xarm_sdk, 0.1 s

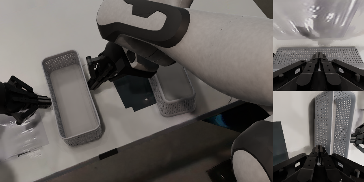R 700 -21 53, 2 59 -80, -3 80 59, 1. L 689 109 41, 5 -80 -60, 100 5 0, 1. Camera 144 43 859, 52 -16 -84, -29 -96 0
right.set_servo_cartesian([699.9, -21.3, 53.3, 143.6, 1.7, -179.3])
right.set_gripper_position(14)
left.set_servo_cartesian([689.2, 109.4, 41.4, 179.6, 52.8, 92.8])
left.set_gripper_position(14)

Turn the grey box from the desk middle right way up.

right.set_servo_cartesian([692.5, -19.1, 50.7, 144.6, 0.2, -177.3])
right.set_gripper_position(0)
left.set_servo_cartesian([690.2, 105.4, 42.4, 180.3, 53.6, 92.5])
left.set_gripper_position(3)
